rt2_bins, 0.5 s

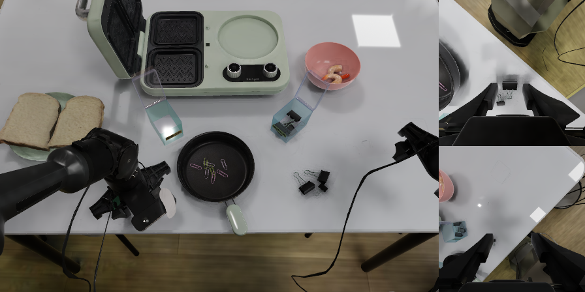R 248 -338 144, 22 -7 -97, -77 -63 -13, 70. L 239 170 24, -2 1 -100, -61 80 2, 45. Camera 17 10 680, 47 0 -88, -1 -100 0

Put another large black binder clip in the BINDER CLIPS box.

0 128 128 128 128 128 128 44 128 128 125 128 128 128 118
